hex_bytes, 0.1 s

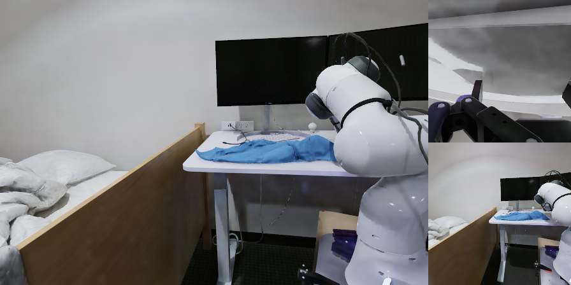R 870 285 1107, 69 66 30, -51 14 85, 88. Camera 300, -1 24 97, 100 5 0

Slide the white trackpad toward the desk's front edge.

801805800800800800000
